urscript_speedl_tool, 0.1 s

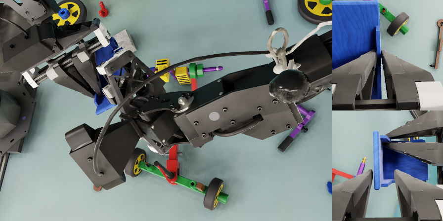R -200 447 217, -68 58 46, -27 -77 57, 23. L -264 476 252, 28 83 -48, -93 10 -36, 4. Camera 707, -25 89 37, 96 27 0

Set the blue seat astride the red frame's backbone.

speedl(in_tool([-0.003, 0.002, 0.005, 0.00, 0.00, 0.00]), a=5) # right
rq_move(172) # right
speedl(in_tool([-0.003, 0.000, 0.005, -0.04, -0.02, -0.02]), a=5) # left
rq_move(255) # left
